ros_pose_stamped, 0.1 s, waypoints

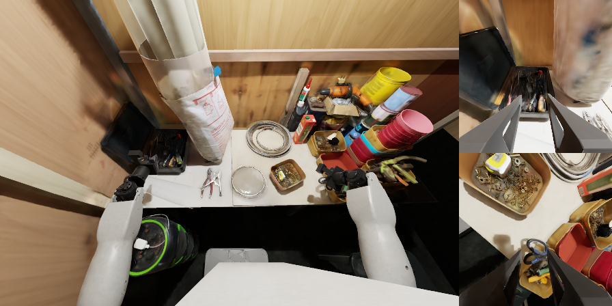R 486 -451 160, 43 1 -90, 77 -53 36, 44. L 546 444 268, 95 3 -31, 3 -100 0, 44. Base. Head 0 56. Camera 160 59 872, 56 0 -83, 0 -100 0
right_pose: {position: {x: 0.4859, y: -0.4511, z: 0.1597}, orientation: {x: 0.853, y: 0.473, z: 0.197, w: 0.102}}
right_gripper: {position: 0.0441}
left_pose: {position: {x: 0.5457, y: 0.4440, z: 0.2682}, orientation: {x: -0.808, y: -0.013, z: -0.589, w: 0.008}}
left_gripper: {position: 0.0438}
base: {forward: 0.0000, left: 0.0000, turn_left: 0.000}
head: {pan: 0.000, tilt: 0.974}

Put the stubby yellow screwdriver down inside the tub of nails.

right_pose: {position: {x: 0.4672, y: -0.4834, z: 0.1544}, orientation: {x: 0.842, y: 0.493, z: 0.198, w: 0.095}}
right_gripper: {position: 0.0411}
left_pose: {position: {x: 0.5453, y: 0.4446, z: 0.2683}, orientation: {x: -0.806, y: -0.012, z: -0.592, w: 0.008}}
left_gripper: {position: 0.0445}
head: {pan: 0.000, tilt: 0.958}
